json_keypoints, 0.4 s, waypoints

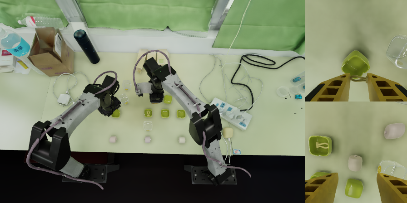R 384 -17 91, 1 21 -98, 99 11 3, 53. L 310 190 63, 4 -1 -100, 69 -72 3, 22. Camera 70 -26 903, 32 1 -95, 1 -100 -1
{"right": {"points": [382.7, -41.7, 208.0, 347.7, -20.6, 89.5, 419.9, -12.5, 91.9]}, "left": {"points": [305.5, 191.4, 183.1, 324.2, 174.7, 63.9, 295.3, 204.7, 62.4]}}

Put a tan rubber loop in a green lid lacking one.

{"right": {"points": [385.3, -44.2, 181.7, 346.8, -24.8, 64.2, 417.9, -17.1, 63.9]}, "left": {"points": [302.0, 190.4, 154.9, 311.4, 178.9, 34.8, 289.3, 200.9, 35.1]}}
